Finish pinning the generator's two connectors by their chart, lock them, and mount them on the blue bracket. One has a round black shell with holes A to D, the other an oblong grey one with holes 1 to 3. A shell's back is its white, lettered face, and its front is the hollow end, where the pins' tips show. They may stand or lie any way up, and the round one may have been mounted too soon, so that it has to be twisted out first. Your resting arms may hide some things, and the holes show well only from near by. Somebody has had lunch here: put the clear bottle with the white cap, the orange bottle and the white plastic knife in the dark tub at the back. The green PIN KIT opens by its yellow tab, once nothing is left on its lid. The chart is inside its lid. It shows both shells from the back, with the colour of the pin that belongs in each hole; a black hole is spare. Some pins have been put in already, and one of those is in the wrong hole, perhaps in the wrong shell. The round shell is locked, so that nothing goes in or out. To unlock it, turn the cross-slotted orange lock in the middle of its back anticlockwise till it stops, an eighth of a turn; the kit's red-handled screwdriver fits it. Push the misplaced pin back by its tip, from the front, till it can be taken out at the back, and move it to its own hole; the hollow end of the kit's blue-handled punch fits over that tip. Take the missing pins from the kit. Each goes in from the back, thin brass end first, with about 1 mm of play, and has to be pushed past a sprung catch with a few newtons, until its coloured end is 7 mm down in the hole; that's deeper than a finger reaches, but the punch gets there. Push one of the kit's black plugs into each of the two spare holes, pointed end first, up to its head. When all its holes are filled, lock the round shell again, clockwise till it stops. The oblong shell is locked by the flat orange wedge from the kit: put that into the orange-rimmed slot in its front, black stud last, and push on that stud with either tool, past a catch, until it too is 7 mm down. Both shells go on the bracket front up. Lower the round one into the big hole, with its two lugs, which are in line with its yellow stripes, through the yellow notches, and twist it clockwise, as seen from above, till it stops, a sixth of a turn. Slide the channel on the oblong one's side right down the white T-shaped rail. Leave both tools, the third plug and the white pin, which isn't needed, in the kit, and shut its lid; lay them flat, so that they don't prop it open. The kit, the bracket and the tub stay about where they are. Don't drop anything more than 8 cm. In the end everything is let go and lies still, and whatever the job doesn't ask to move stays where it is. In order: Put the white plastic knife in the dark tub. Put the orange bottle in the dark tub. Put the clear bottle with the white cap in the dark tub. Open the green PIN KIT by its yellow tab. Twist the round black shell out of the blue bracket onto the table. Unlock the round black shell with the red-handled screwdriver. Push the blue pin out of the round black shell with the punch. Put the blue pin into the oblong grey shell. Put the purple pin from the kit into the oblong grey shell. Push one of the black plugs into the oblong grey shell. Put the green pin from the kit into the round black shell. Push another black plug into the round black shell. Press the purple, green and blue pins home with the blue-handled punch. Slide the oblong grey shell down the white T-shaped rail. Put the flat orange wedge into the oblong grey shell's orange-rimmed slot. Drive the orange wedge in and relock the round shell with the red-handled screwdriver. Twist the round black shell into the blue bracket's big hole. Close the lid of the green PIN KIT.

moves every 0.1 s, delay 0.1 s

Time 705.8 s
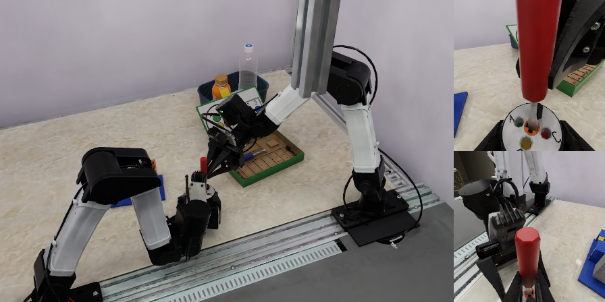C541 R488701458439520424422499563015 L488717460514514598599499486056

R497501501499524496490
R497501501499525497490
R497501501498525497490
R497501502498525497490
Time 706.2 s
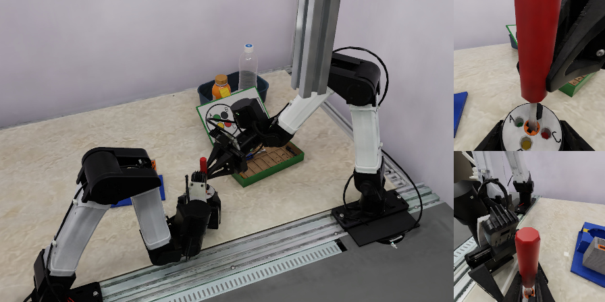C541 R488701458426520436435500576015 L488717460514514598599499486056

R497501502498525497490
R498501502498525498490
R498501501499525499490
R499501502499525499490
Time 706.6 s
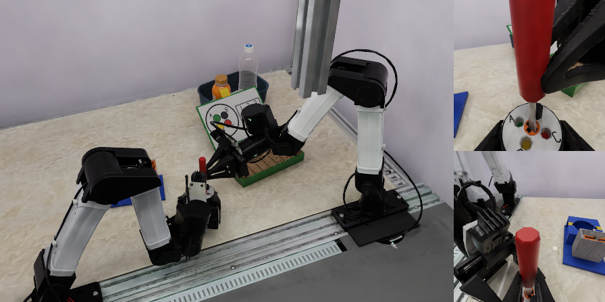C541 R487701458415521452451501587015 L488717460513514598599499487056

R499501502499525499490
R500502502498525499490
R501502502498525499490
R502502502498525500490 L502500499
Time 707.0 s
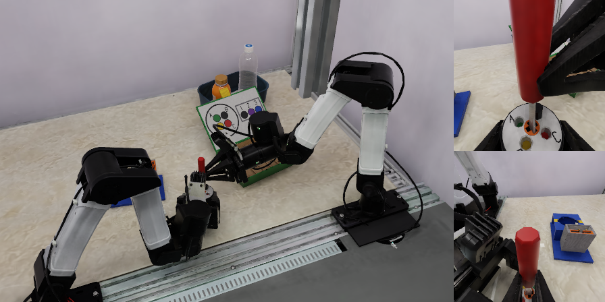C541 R486701458407521471470501595015 L488717460512514598599499488056

R503502502498524500490 L503500499
R504502502497523500490 L503500499
R504502502497519499490 L503500500
R504502502497516499490 L503500500
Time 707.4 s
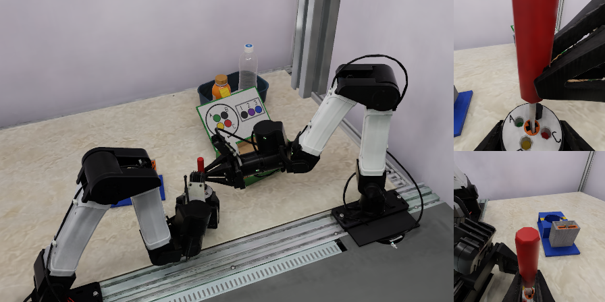C541 R486701458403521489489500599015 L487717460510514599599499490056

R504502502497511499490 L503500500
R505502502497509499490 L503500499
R505502502497507499490 L503500500
R505502502496507499490 L503500500
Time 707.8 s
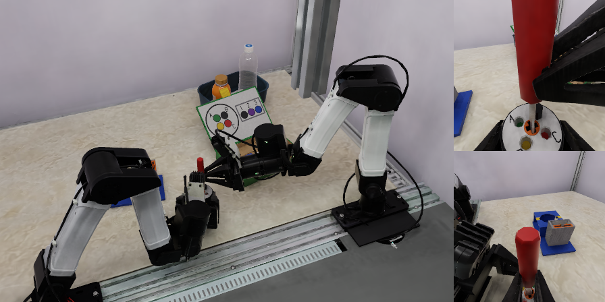C541 R485701458402521495494500600015 L487717460511514598599499489056

R505502503497503499490 L503500500
R505502504497499499490 L503500500
R505502503497494499490 L503500500
R505502502497489499490 L503500500
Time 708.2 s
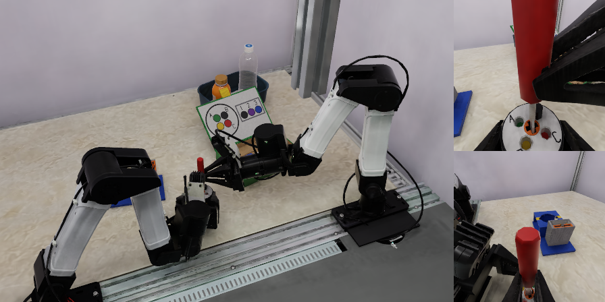C541 R486701458402521493493500600015 L487717460511514598599499489056

R504502500498487499490 L503500500
R503502499500486499490
R502494498501490499490
R501485498501494500490
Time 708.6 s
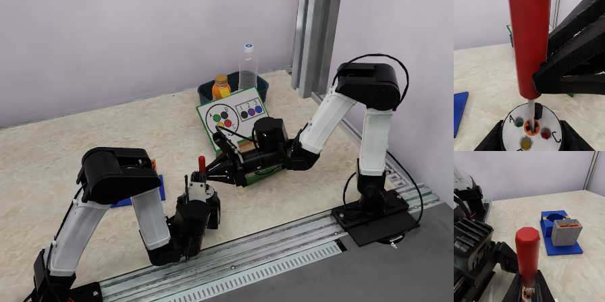C541 R486701459404521482482504598015 L488717460513514598599499487056

R501479498
R502473498
R501471499502500503490 L498500500
R500472499502500504490 L496500500
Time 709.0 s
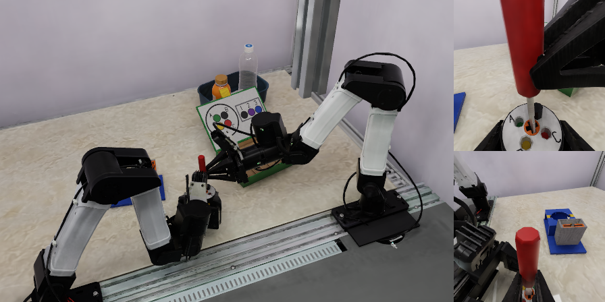C541 R487699459406525478479505598015 L489717460515514598599499485056

R499478500502500504490 L496500500
R499484501502500504490 L496500500
R499485501502500504490 L496500500
R499483500502500506490 L496500500
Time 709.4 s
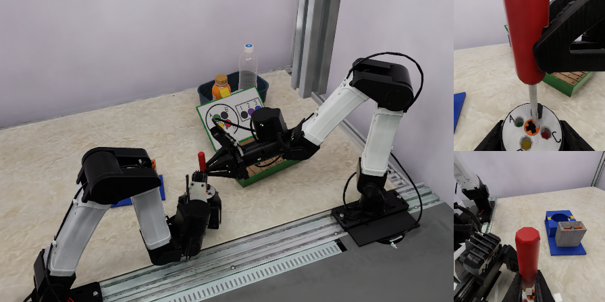C541 R487698458406526477478506597015 L489717460514514598599499486056

R498482501502501506490 L497500501
R498481501503501507490 L498500500
R498481502503501507490
R498483502502501506490
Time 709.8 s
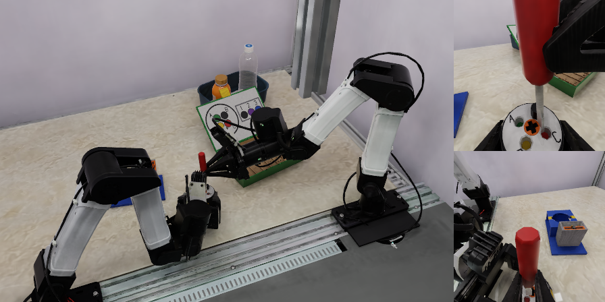C541 R487697458406526477478505597015 L488717460513514598599499487056

R497488502502501504490
R497494502
R498498502
R500501502
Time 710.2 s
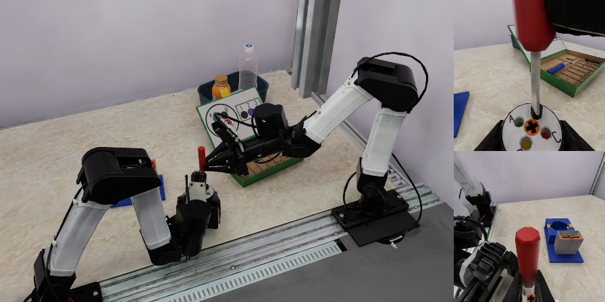C541 R487693458405522477477503597015 L488717460513514598599499487056

R500502501
R500502500
R500502500
R500502500
R500502501
R501502500
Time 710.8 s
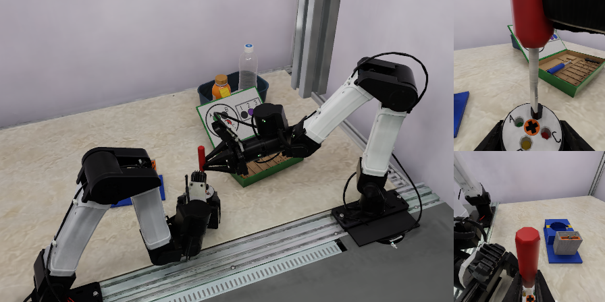C541 R487693458405522478478502597015 L488717460513514598599499487056

R501502500
R501502500
R503505506502499495490
R506507512504498490490
R509510519506497484490
R512511522508495480490
R516516520508493476490
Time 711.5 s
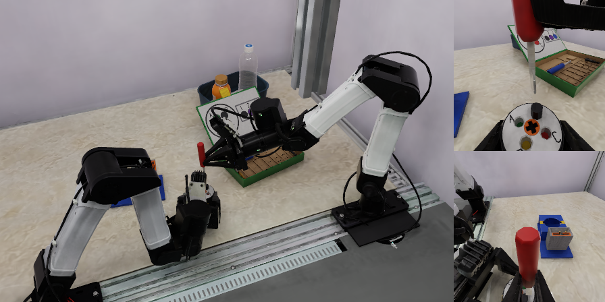C541 R487692464406528481480499598015 L488717460513514598599499487056

R519524518508491473490
R523530517507491470490
R526532517506490468490
R527534517506491467490
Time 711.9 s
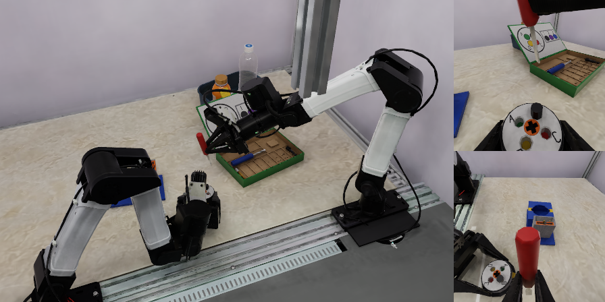C541 R488692474413546483477491597015 L488717460513514598599499487056

R528538517505491465490
R530541517505491464490
R532540520505492464490
R533538522506493464490
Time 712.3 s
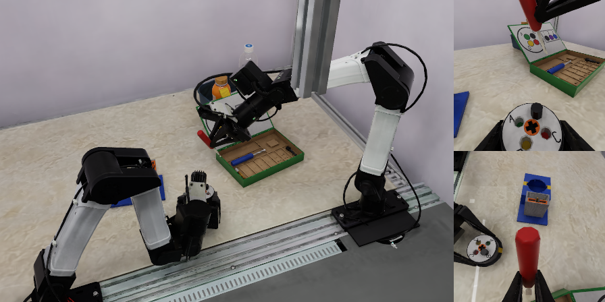C541 R491695482428567485469488594015 L488717460513514598599499487056

R535536522506493464490
R535534521506494464490
R536532522506494464490
R537531522506494464490
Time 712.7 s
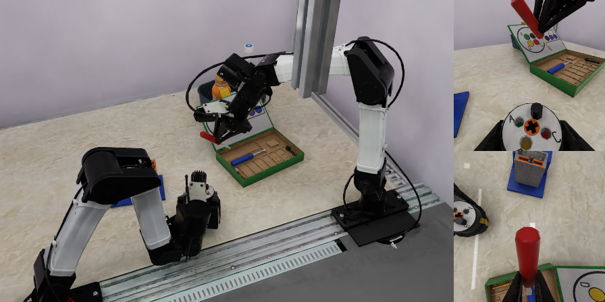C541 R495700492448585490462487591015 L488717460513514598599499487056

R538529523506495464490
R539528523506495464490
R540527523506495464490
R540525523506495464490
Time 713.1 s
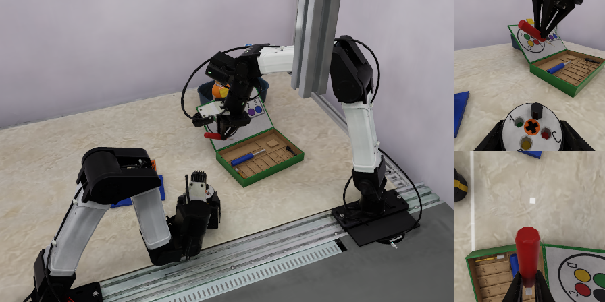C541 R499705502471596499455487588015 L488717460513514598599499487056

R540524523506496464490
R536520514503497470490
R535519512502497472490
R534518509501497474490
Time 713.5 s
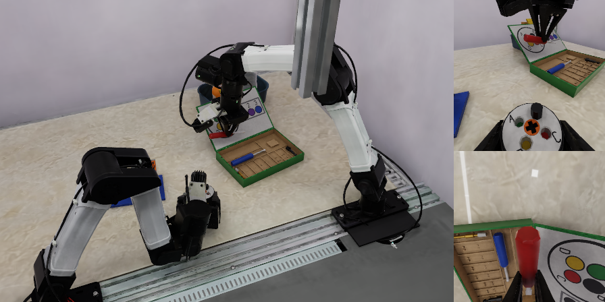C541 R503709510493599508449489586015 L488717460513514598599499487056

R531516509501498477490
R528519505500499480490
R526520500498499483490
R523519498497500486490
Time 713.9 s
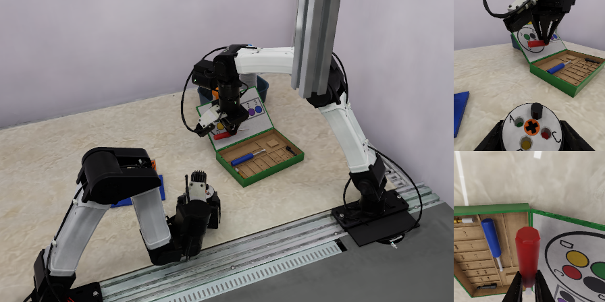C541 R506712514505599514447491584015 L488717460513514598599499487056

R521519497496500487490
R520519496496500488490
R519521495496500488490
R519522494496500489490
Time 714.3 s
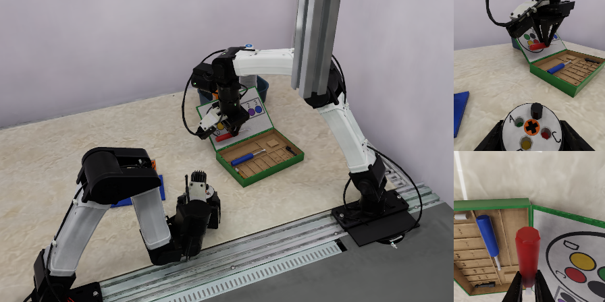C541 R507713515508599515446492584015 L488717460513514598599499487056

R519521493495500489490
R519520492495500490490
R519518492495500490490
R519517492495500490490
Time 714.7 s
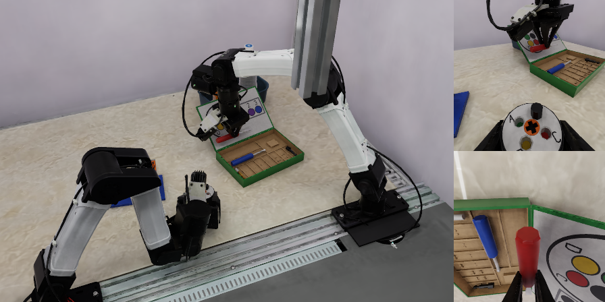C541 R507715516509598516446492584015 L488717460513514598599499487056

R519516492495500490490
R519515492495500490490
R517514493495501491490
R514510494496501493490
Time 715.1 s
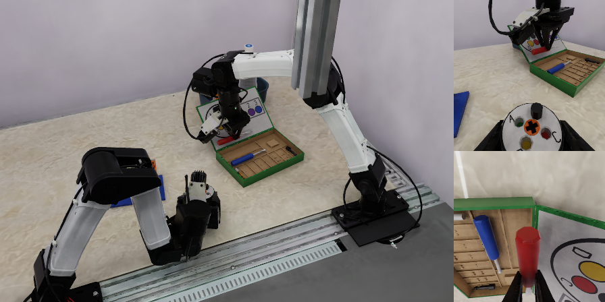C541 R509717515511598514445494584015 L488717460513514598599499487056

R510504496497501495490
R506500497
R502498499
hold
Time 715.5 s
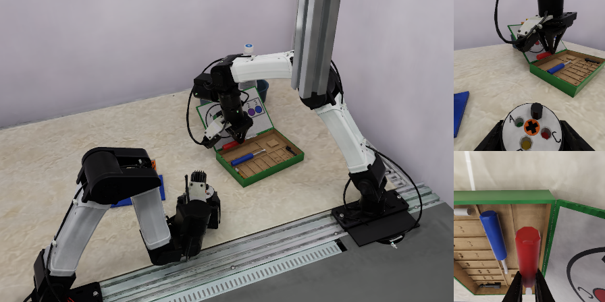C541 R512719514517598511446500584015 L488717460513514598599499487056

R498498501
R497499501
R497499501
R497498501
R497498501
R497498502
R497498501
R498499501
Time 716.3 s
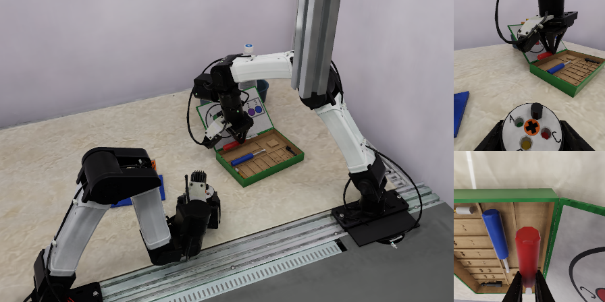C541 R512719514518598511446501584015 L488717460513514598599499487056

hold
hold
hold
R499504500 L500500500500500500524
R499507500 L500500500500500500524
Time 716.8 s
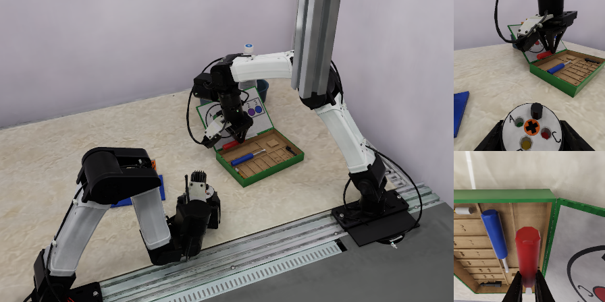C541 R512719514517598511446500584015 L488717460513514598599499487056

R499515500501500501490 L500500500500500500523
R500522500
R502526499 L500498496
R501524499 L500496490
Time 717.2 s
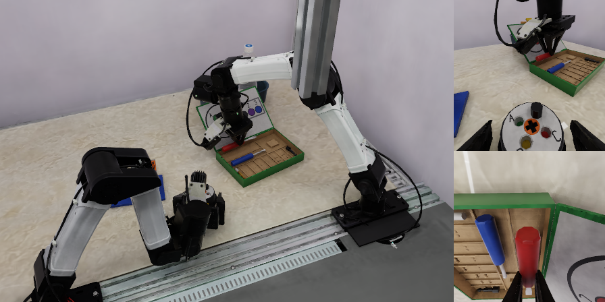C541 R512722514516598512446499584015 L488718460513514598599499487079

R500519500 L498492480
R501516500 L497486470
R501511499 L492477469499499496500
R502509499 L488472474497498492500
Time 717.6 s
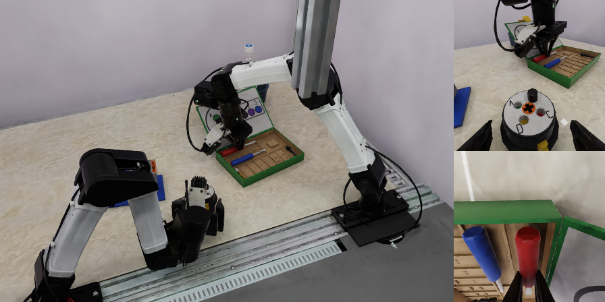C541 R511726514516598512446498584015 L488717454515515598599501484079

R503507498 L479468488494497488500
R504507498 L474468498491497485500
R504507498 L472470504489498484500
R504507497 L472472508486500482500
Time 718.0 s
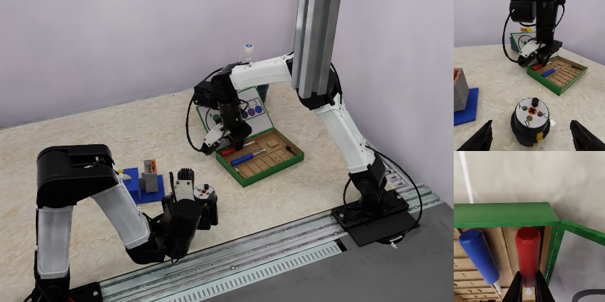C541 R511726515515598512446498584015 L484705449518516597598487484079

R504506498499499499514 L472475510485502482500
R503504498500499499509 L473478509483504483500
R501501499500499500508 L482491504486504489500
L483492503485505489500
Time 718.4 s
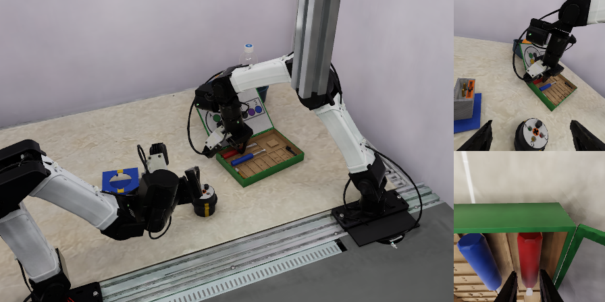C541 R512728514516598512446499584025 L475691453522521595592463487079

R499498501 L484491503484505488500
L486490504487504490500
R500485500 L485476506487504485500
R500471500 L487469506487505482500
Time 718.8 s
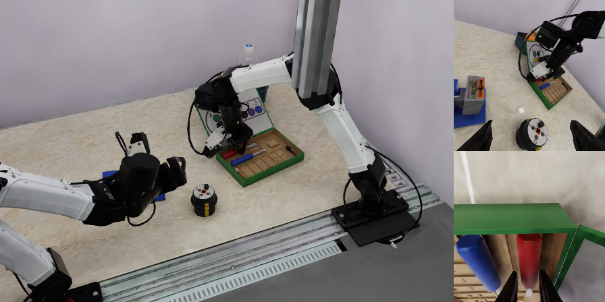C541 R512728514516598512446499584024 L468687454527529592587451490079

R499460497500498500500 L482464509485505479500
R496451494501497500500 L479458509484505477500
R494456484503491500500 L482460506484507477500
R494463474504486499500 L484464504483508477500
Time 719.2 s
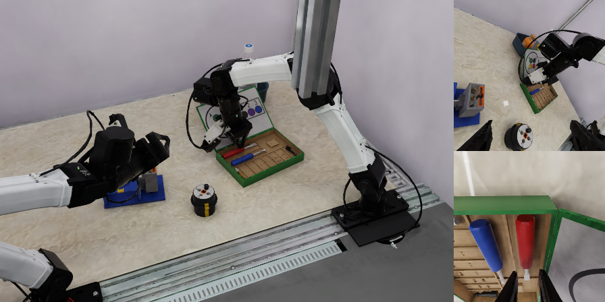C541 R511722515517598512445499584024 L460675459534532588574433495079

R494471473503486499500 L493478500486508483500
R491475467504482499500 L493476499486509483500
R492479466505480499500 L493471500486509481500
R496483473505483499500 L494471500489507484500
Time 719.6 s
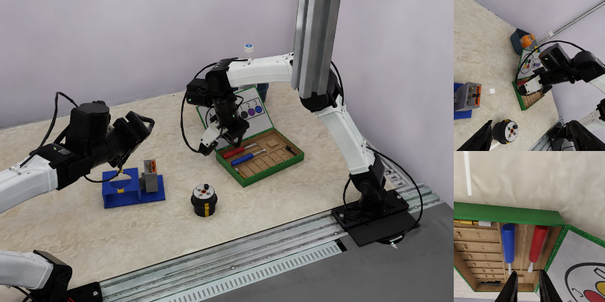C541 R508717507517597517434498575024 L454668461543537583561421503079

R491482469506481500500 L490464503490506482500
R486481469507479501500 L492466501488508481500
R488482477506483502500 L494473501489507484500
R487482471506480502518 L490468504489506482500
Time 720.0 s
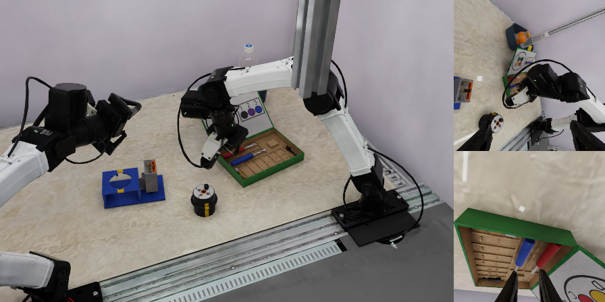C541 R507717497517596523421499562024 L448658463550536579547412510079

R486481469507479502518 L492468502488508481500
R485480464508475501531 L493470502489508482500
R481480458508472501520 L493472502492506485500
R481480457508472501532 L503483496495507490500
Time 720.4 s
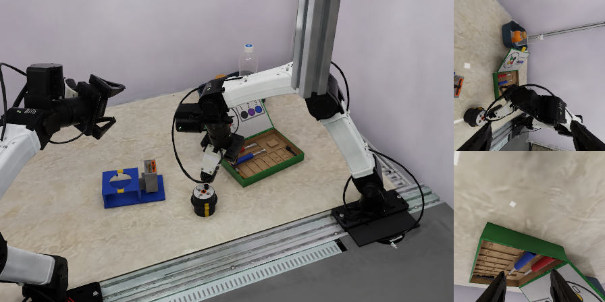C541 R503715487513594531410498544054 L442650466556535575533407519079

R483481460508473501520 L506490496496506493500
R483481461508473501513 L505492498498504496500
R483480461508473501500 L502492501500502497500
R483480462508473501500 L501491502
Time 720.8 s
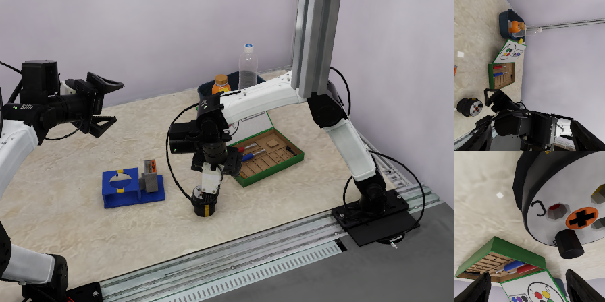C541 R498714474506592539402499517079 L443649464562535571528406522079

R483480465507475501500 L500490502
R484481473506480502500 L500491503
R484482478505483503500 L500492502
R485484482505486503500 L501496501
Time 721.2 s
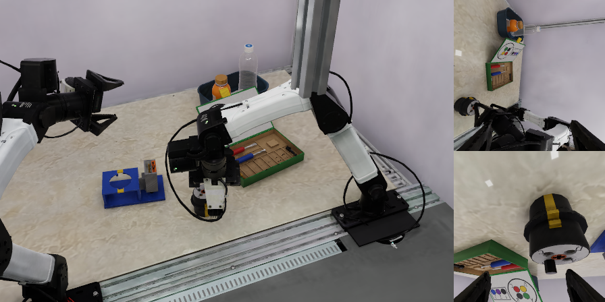C541 R495712463498590544400501494079 L443648465563533570526406521079

R487486483504487503500
R487486484504489503500
R488488486503490503500
R489488489503492503500
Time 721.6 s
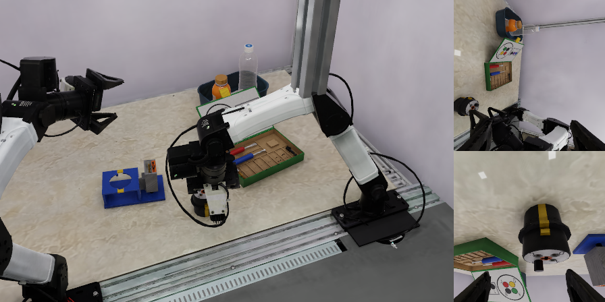C541 R493711459493589546401501483079 L443647465563533570526406521079

R489490489503492502500
R489490488503493502500
R489490487503492502500
R491493489502494502500
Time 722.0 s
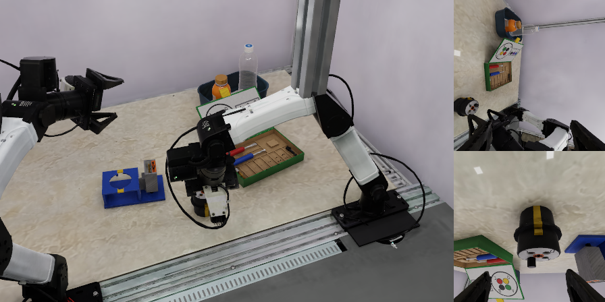C541 R492710456490588547403501478079 L443647465563533570526406520079

R494495493502495501500
R494496496502497501500
R495495497
R495495497
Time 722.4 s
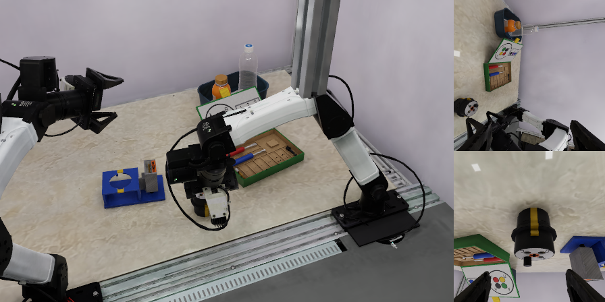C541 R491709455489587547403501474079 L443647465563532570526406520079

R495495496
R495496496
R497497497
R499499499
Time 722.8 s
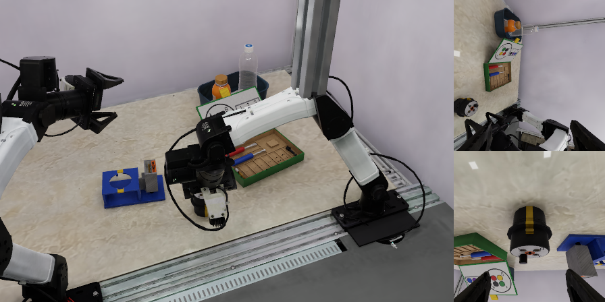C541 R490708454487587548404500473079 L443647465563532570526406520079

hold
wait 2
R500503503
R499506505
R498514510
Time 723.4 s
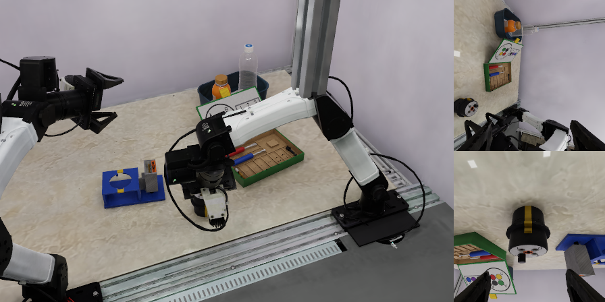C541 R489708454486587548404500472079 L443647465563532571526406520079

R498521514
R500522513
R500522514
R499520513499502500500
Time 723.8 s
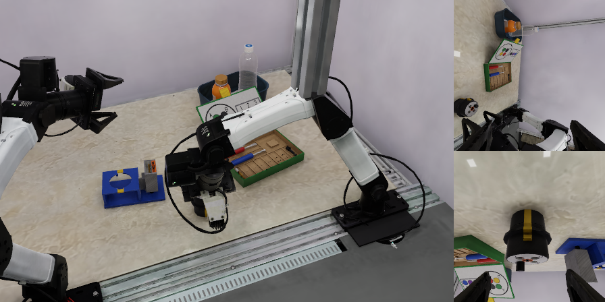C541 R489712455486587548404501471079 L443647465563532571526406520079

R499519512
R500518512
R501515510
R502514509
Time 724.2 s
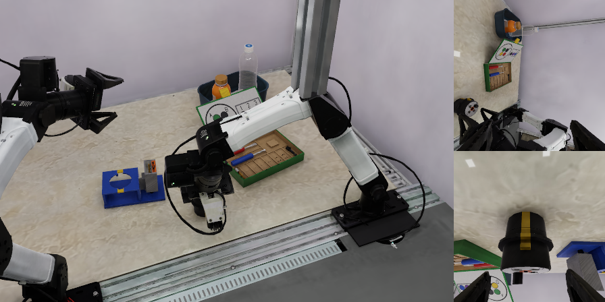C541 R488715458486586548404500472079 L443647465563532571526406520079

R502514509
R503515509
R503515509
R504514509
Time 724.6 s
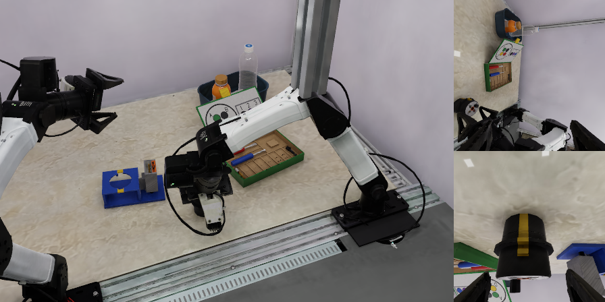C541 R487717459485586548404499472079 L443647465563533571526406520079

R504511507
R504509507
R504508506
R505508506
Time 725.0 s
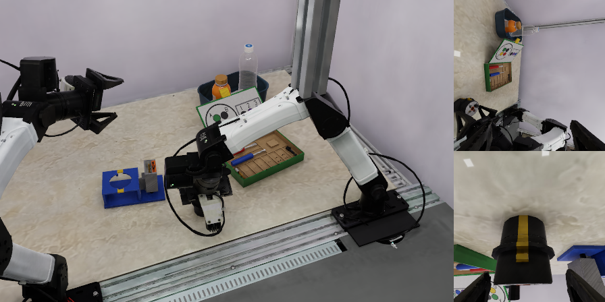C541 R487718459485586548404499471079 L443647465563533571526406520079

R505508506
R505508505
R503505503
R501503500
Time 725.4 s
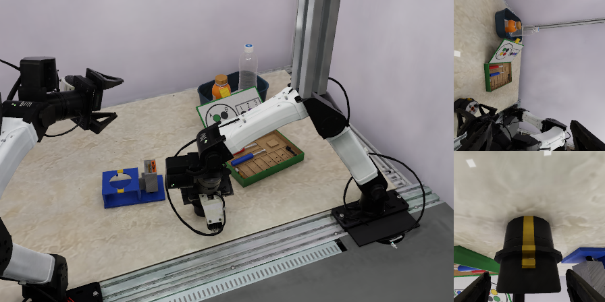C541 R488720461487586548404500473079 L443647465563533571526406520079

R500501498499500500460
R500501498499500500460
R501501498499500499460
R501501498499500499460
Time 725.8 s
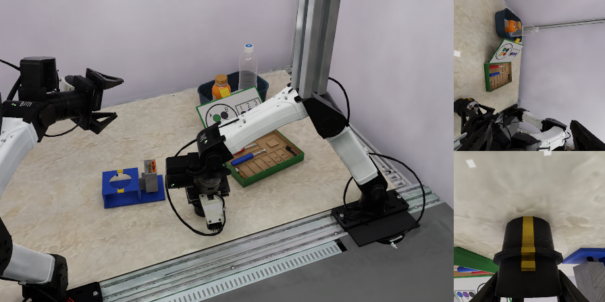C541 R488720461487586548404500473056 L443647465563533571526406520079

R501500498499500499460
R501500498499500499460
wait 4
R500489499 L505502506
R500477500 L510504512500501501500
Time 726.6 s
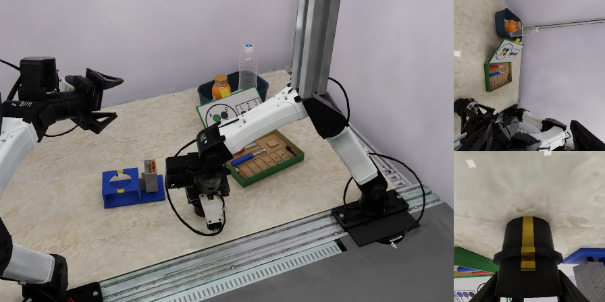C541 R488720461487587548404500473056 L443647465563533571526406520079

R500470500 L519509523
R499464502501500503490 L527513532
R499465504501500504490 L529512535
R499464507499501508490 L524507531
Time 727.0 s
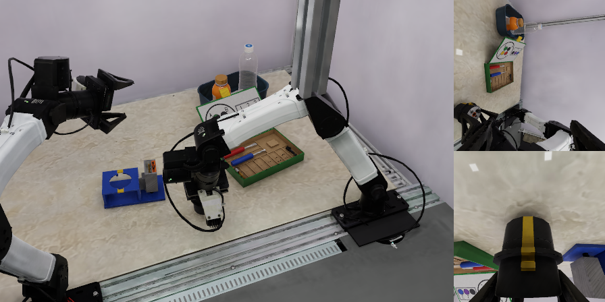C541 R488716460489588546404502473056 L449651470564535568528407522079

R496458510496502514490 L520501526503497498500
R491453514493504522490 L513494518504497498500
R489448517491505528490 L508492512503498498500
R486449517489505531490 L503492508503498498500
